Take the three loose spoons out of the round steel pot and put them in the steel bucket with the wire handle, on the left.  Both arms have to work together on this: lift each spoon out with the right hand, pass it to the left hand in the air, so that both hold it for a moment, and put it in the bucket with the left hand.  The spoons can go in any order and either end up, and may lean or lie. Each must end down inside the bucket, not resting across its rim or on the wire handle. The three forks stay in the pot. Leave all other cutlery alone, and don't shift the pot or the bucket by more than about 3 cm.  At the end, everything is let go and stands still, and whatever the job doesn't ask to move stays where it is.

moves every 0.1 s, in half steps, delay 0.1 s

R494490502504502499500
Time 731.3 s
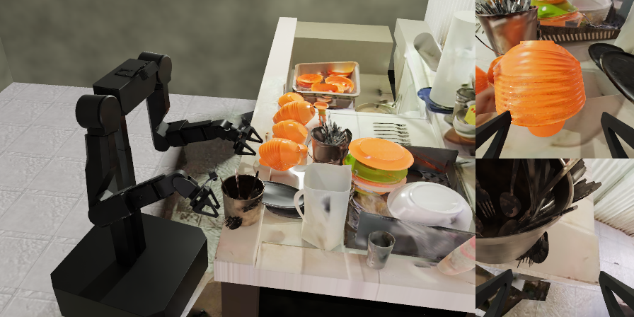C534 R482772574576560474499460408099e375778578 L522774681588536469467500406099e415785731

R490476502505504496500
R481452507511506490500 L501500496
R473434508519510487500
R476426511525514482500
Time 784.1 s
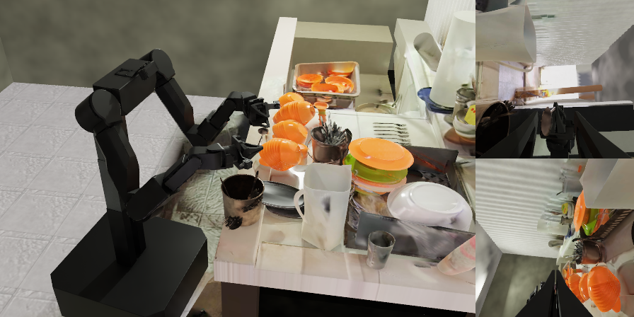C534 R520717594592503540502599488001e415757563 L526716635542498409494400499040e462771702

R507506502515502501499e511528543 L483500494498498507500
R508504499511504500499 L483498494e496502501
R507502495509502501499 L486498497499500503500e501502508
R506502493509504501499 L487502500499500504500
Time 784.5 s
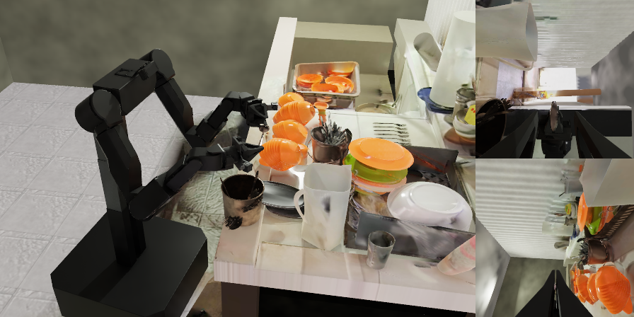C534 R520717595592500539501600496001e416761568 L524716633544499410499400500040e461771700

R506504498507502502499 L493500505
R504504505 L493498505
R504502501e505508515 L496500506
R504502501e505508515 L496500506
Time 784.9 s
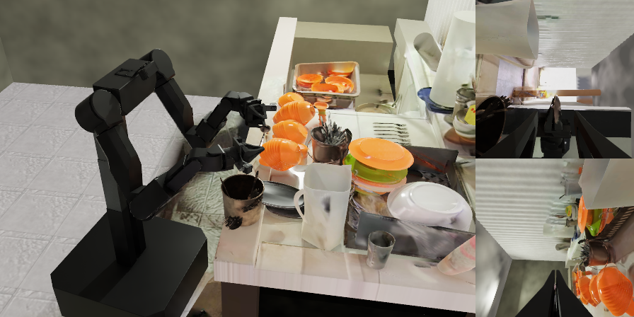C534 R521717594592500538501600498001e416761569 L524716633544500410500400500040e462771700

R506500500 L496500506
R503504501 L498502505
L499504503
L499504503
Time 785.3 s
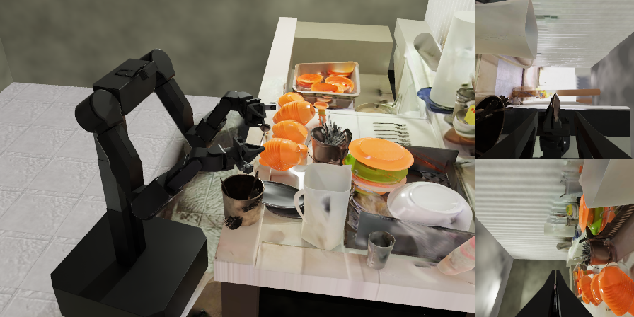C534 R521717594592499538501600499001e417762570 L523715633544500410500400500040e461771700

hold
hold
hold
hold
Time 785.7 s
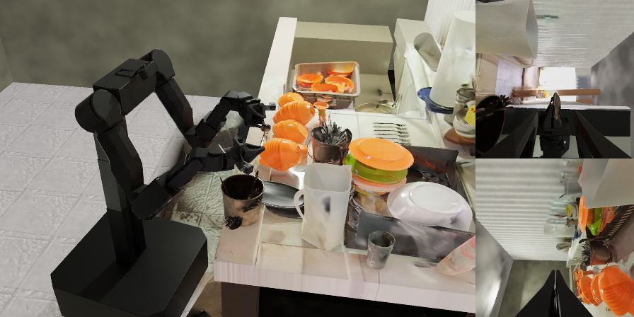C534 R521717594592500538501600499001e417762570 L523715633544500410500400500040e461771700

hold
L503500486
L505500473
L504502477
L502500471500502500495
L507498474500500500495e513492500
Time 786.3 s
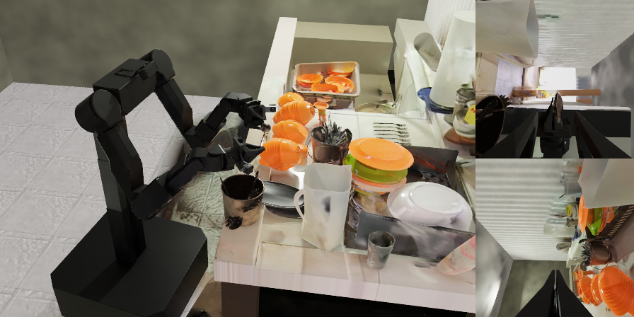C534 R521717594592500538501600499001e417762570 L523716631544500410500400500039e461771699

L507502472e515490501
L505500479
L514494486504500499494
L513492484501500497494
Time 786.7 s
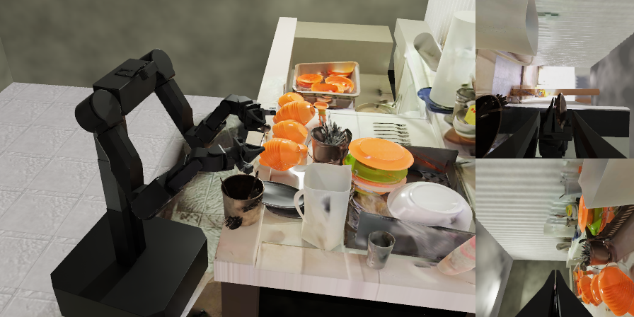C534 R521717594592500538501600499001e417762570 L523717626543500410502400501034e461771698

L513492483
L512498485502500499494
L510498486502500499494e518488508
L507492489502500499475e518488508
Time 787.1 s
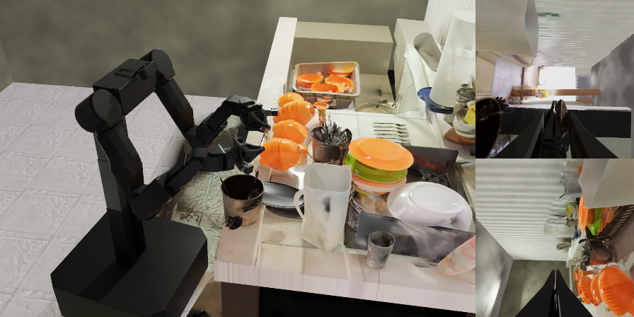C534 R521717594592500538501600499001e417762570 L524717625544499410501400501024e462770698

L504496494504500499478
L511496502503498497490
L509496501501498497490
L511498502502498499490
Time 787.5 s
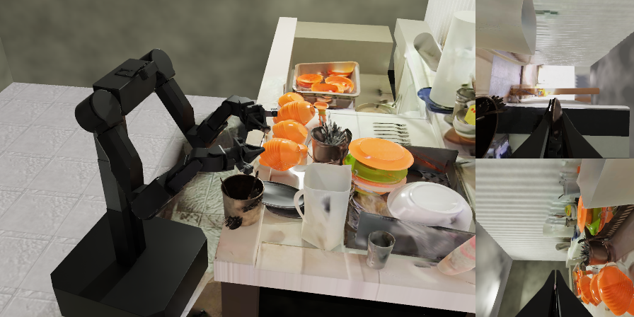C534 R521718594593500538500600500001e417762570 L523716623542499409501400502011e463769698

L509498501
L510498503
L507498502
L504500501
hold
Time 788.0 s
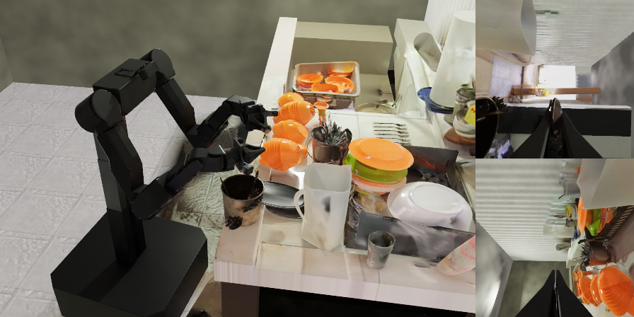C534 R521718594593500538500600500001e417762570 L524716623542500409501400501011e464769698

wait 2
R498500501500500500515 L501500504
R498498501500500500515
R492500490500500500532 L504498511502500499490
R484498478499500498522 L501496515
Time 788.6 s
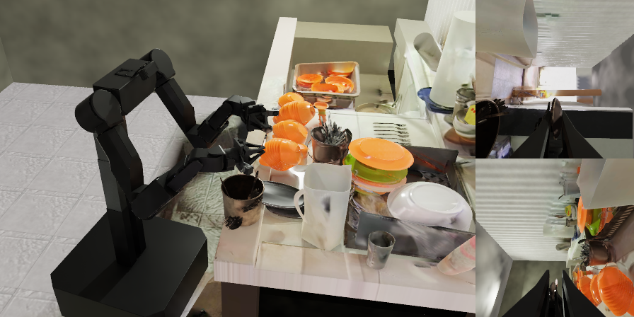C534 R521718594592500538500600500019e417762570 L525716623544500410501400500011e465768699

R470502460500502500512 L514496531509500497490
R460506444e463510486 L522498543515500495490e536478557
R462506442e464510488 L534494553522500490490e549464576
R471502449499506498500 L538502552528502490490
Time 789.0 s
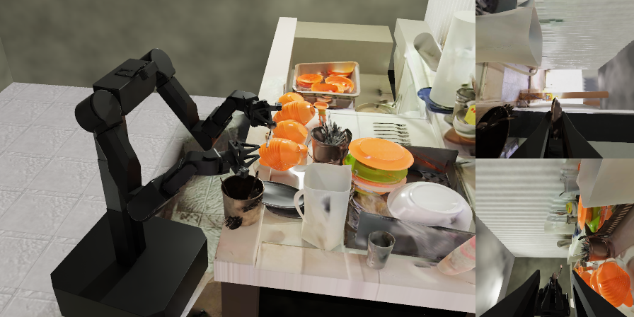C534 R516718589592499540500600501036e413763569 L530716631545506411498400492011e469765707

R479502467 L523506528521502494490
R482506468 L527508528524500496490
R482502473 L533512533530502493490
R485502478 L532506529525500493490
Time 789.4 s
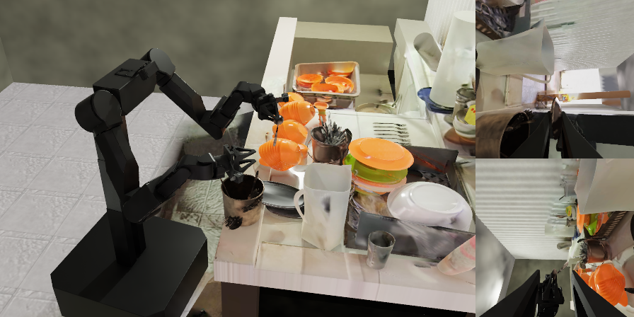C534 R513718584592499539501600501036e410764568 L537716639546519413493403475011e478757719

R489502481 L540508539527498492490
R491500486 L538514535531502493490
R491502486e497504503 L530512525526502495490
R493500486e499504503 L537510538526498495490
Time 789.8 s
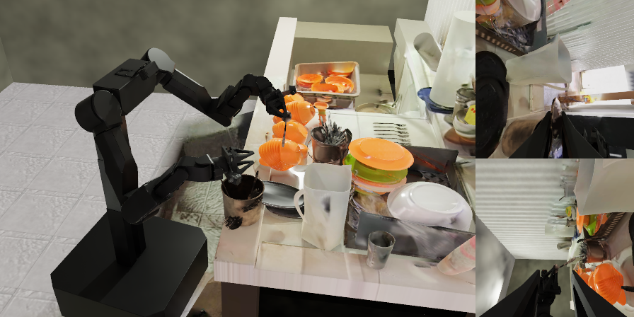C534 R512718582592499539501600501036e408764567 L545717648549533419488411457011e485746730

R497502486 L537516538531500493490
R498502494 L532514529526500495490
R498504494 L537510538526498495490
R499504496 L538516535532500495490
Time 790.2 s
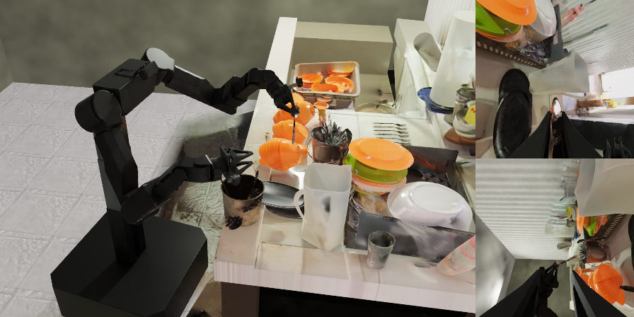C534 R511718581592499539501600500036e408765567 L554717656553544427484421441011e488736738

R499502496 L532514529526500497490e511464517
R499502496 L538510539526498495490e508466516
L538518535530502495490
L533514533525500497490
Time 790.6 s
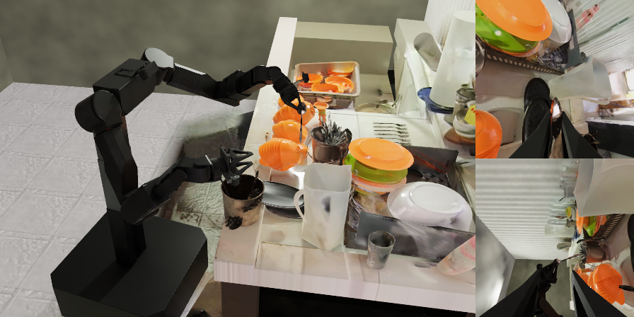C534 R511718581592499538501600500036e408765567 L561719663556554437480435427011e491728742

L539510541524496496490
L542518540531498493490
L532518529525500497490
L535514538525498497490
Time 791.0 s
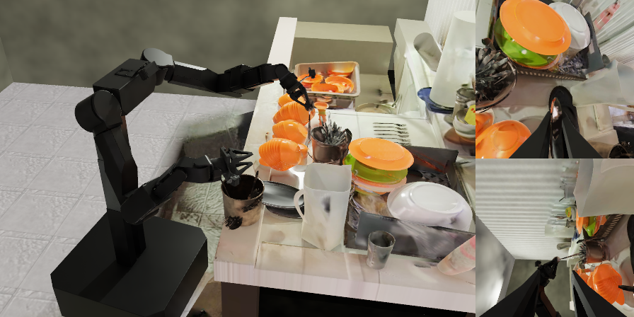C534 R511718580592499538501600500036e408765567 L570719671560561449478451416011e492719745

L541516542532498495490
L534514534525498497490
L536520536525498497490
L542528540532498495490
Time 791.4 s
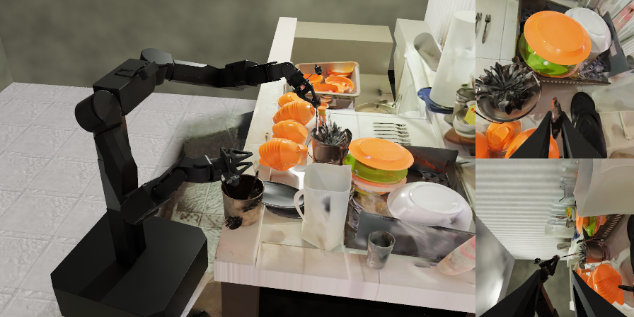C534 R511718580592499538501600500036e408765567 L578720679565566461477468408011e494713746

L529526528522498501490
L527540522517498500490
L533556520522500496490
L521556511516498503490
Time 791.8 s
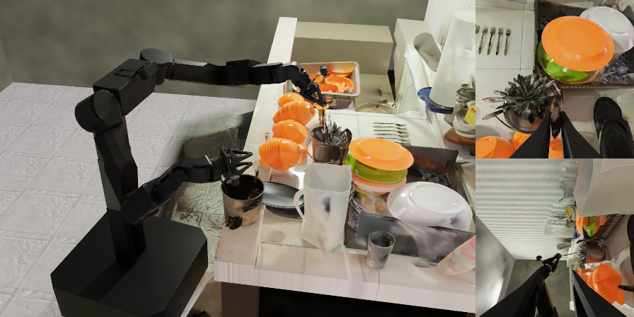C534 R511718580592499538501600500036e408765567 L586724686569568473477485404011e495710745

L515564501510498505490e503524480
L515572488511502500490
L504574477504504505491
L499580481505502509490
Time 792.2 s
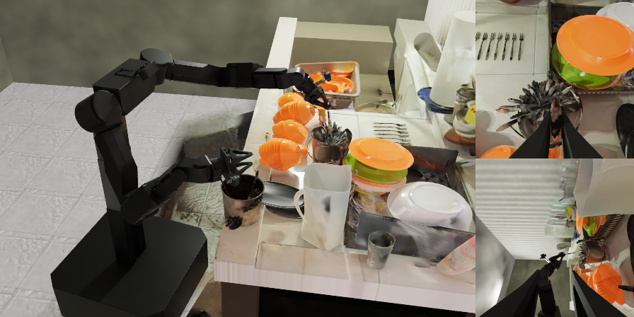C534 R511718580592499538501600500036e408765567 L591731689571567481480493402011e495711743

L503568486506502504491
L499562481506502504491
L494564479507504506490
L494560479504504505491
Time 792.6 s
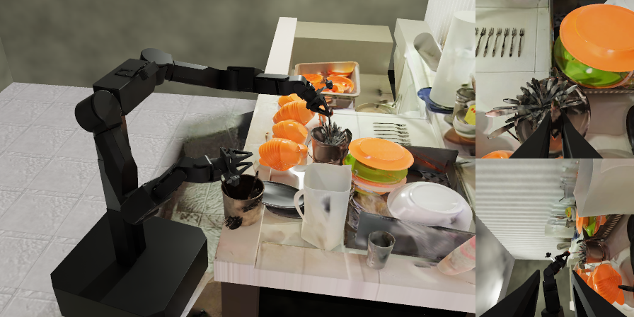C534 R511718580592499538501600500036e408765567 L593739689572568483480496402011e496714741

L495554481504502505491
L491548482504504505491
L491542480504504505491
L492542479502504506491
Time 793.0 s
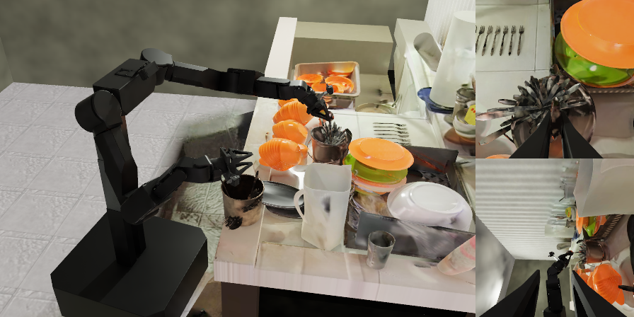C534 R511718580592499538501600500036e408765567 L594743689572568484480498402011e496715739

L492544479502504506491
L491544480502504506491
L489540481502504506491
L489538481502502506491
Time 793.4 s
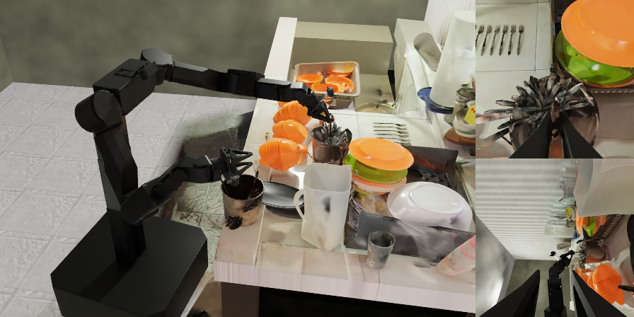C534 R511718580592499538501600500036e408765567 L595746689572568485480499402011e496716738

L490534478502504506491
L487532477502504506491
L489528481
L489526481501504504491
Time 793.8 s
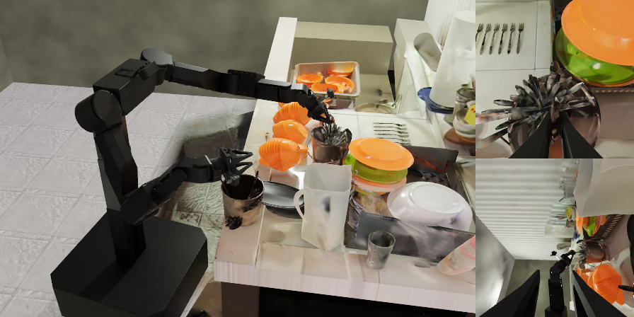C534 R511718580592499538501600500036e408765567 L595747689572568485481499402011e496716738

L488526479501504504491
L486528480501504504491
L489522483
L494512489
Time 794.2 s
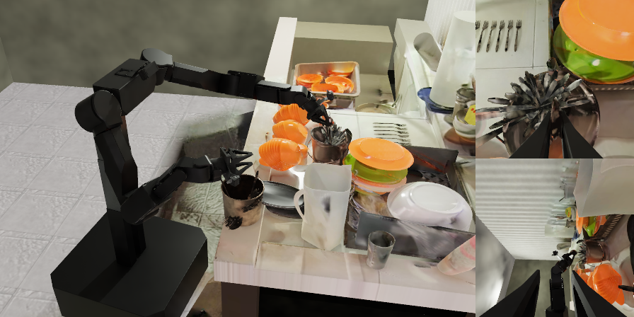C534 R511718580592499538501600500036e408765567 L594750688571569485480499402011e496717737

L498498494
L499496496
L501496496
L501498496
L499498498
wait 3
